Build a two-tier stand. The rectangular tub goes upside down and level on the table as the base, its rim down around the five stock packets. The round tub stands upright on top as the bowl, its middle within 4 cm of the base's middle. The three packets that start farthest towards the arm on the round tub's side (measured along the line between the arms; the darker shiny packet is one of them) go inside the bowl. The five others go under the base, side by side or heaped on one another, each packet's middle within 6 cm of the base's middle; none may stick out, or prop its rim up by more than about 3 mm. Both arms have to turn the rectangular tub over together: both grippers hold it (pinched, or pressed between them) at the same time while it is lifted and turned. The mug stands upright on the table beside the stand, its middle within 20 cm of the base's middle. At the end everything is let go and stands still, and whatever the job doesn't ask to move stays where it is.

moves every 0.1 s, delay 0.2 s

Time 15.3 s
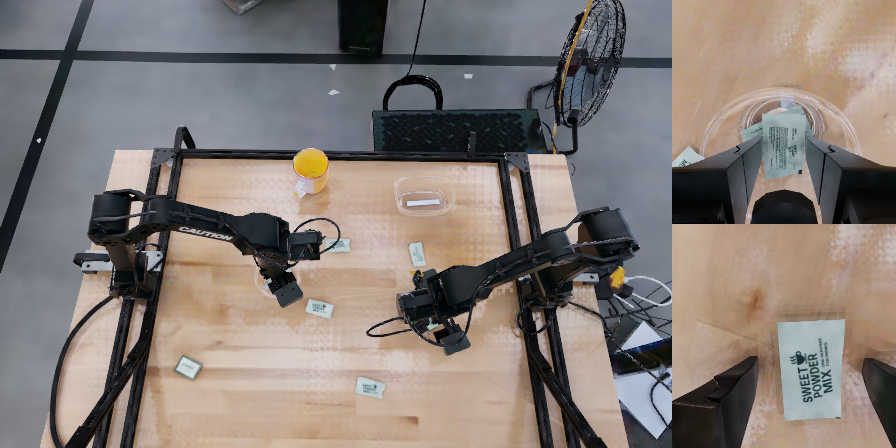C566 R557765306500600499466501594056 L466758329500600499451501587032

R500500500
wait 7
R501500500500500500470 L496483497500501500530
R500499500500500500471 L493465494500502500530
R501500500500500499482 L474468474500512500520
R500500500500500500494 L458481457500521500500
R491486507500501500494 L450497447500529500500
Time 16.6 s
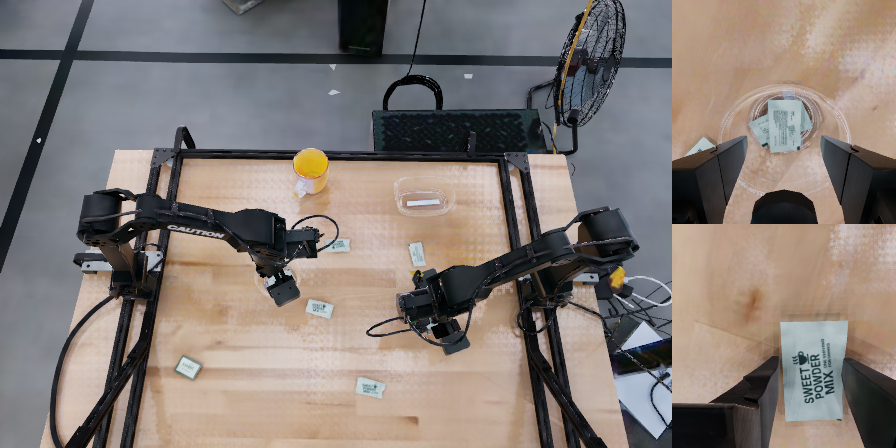C566 R557765306500600500466500594033 L462747325501600499456502590060

R484473514500501500494 L449505447501532500500
R464476529500506501504 L448509446501534500500
R452486540501510500500 L448509446501534500500
R442494547501514500500 L450509449500530500500
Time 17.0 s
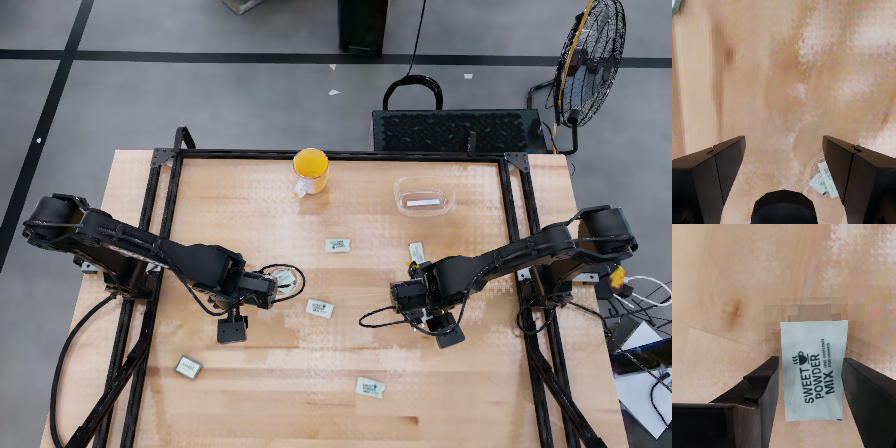C566 R552759310500600499468501595032 L444747307500600499493501600060

R443496547500514500500 L452510451500527501500
R443498548500515500500 L461516460500520500500
R442498547500516501500 L468521467500514500500
R445498544500515500500 L483525482500506500500
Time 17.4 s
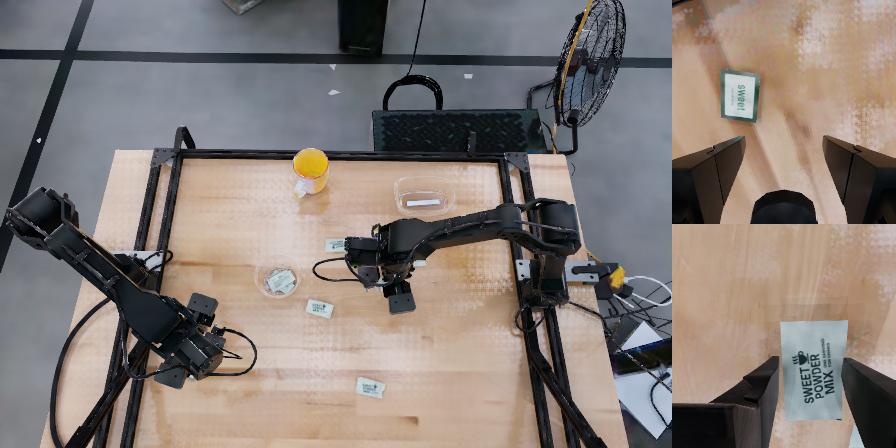C566 R529757328500600499486501599032 L425751287500600499534501594060

R449498542500513500500 L493526493
R458502535500509500500 L499521499
R464505530500506500500 L499515500
R477511519 L500509500
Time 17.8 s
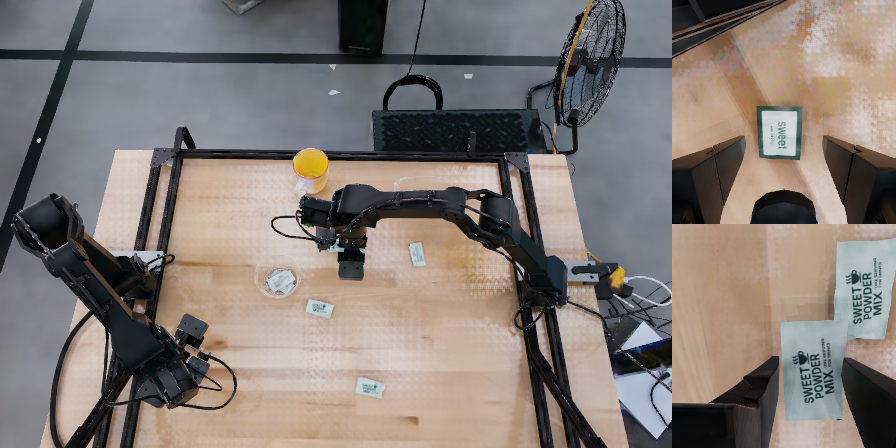C566 R508757345500600499505501600032 L419761281500600499542501591060

R487517511 L500506500
R495513504 L500503501
R498504502
hold
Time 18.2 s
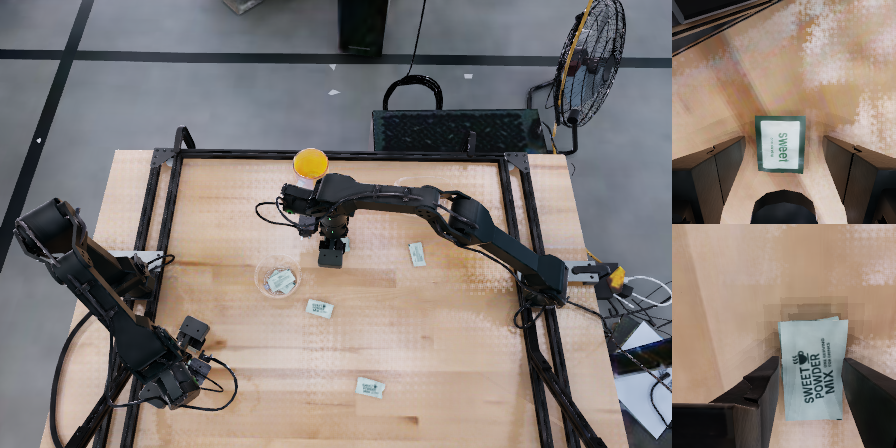C566 R499763351501600499509501600032 L419764281500600499542501591060

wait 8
L499500501
L499499501
hold
hold
hold
hold
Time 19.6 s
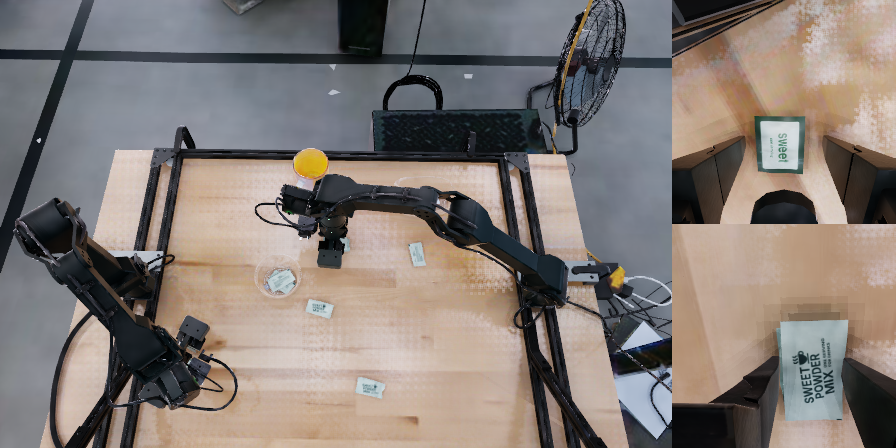C566 R499763351501600499509501600032 L418764281500600499542501591060

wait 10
L500501499500501500471
L500501500500500500471
L500501500500500501481
L500500500500500500494
L500500500500500500495
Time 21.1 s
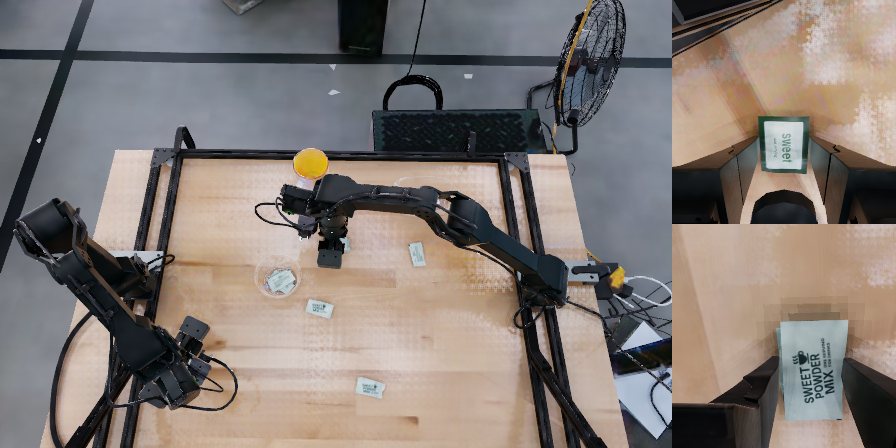C566 R499763351500600499509501600032 L419764281500600499542500591037

L500501500500500500495
L500501500500500500505
hold
hold
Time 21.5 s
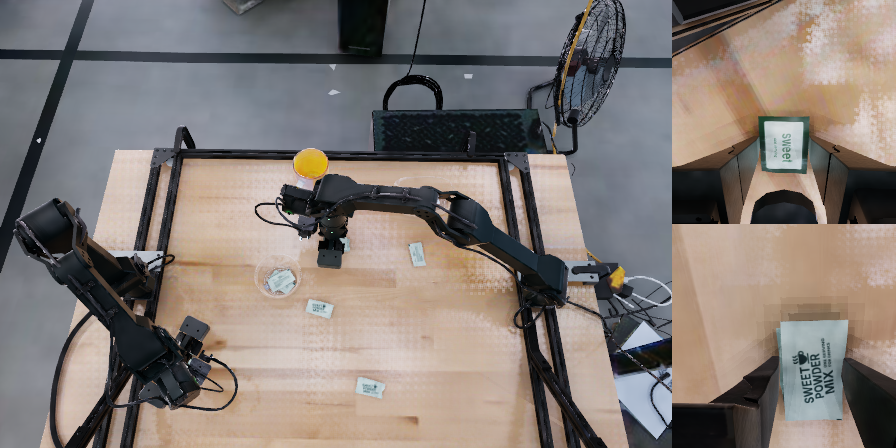C566 R499763351500600499509501600032 L419764281500600499542500591037

R498491489500501501524 L500490501
R495480477501502502524 L500480501
R491483456501505505516 L507474506500498500500
R487490441501508508500 L512474512500495500500
R487497437500509509500 L518480518500491500500
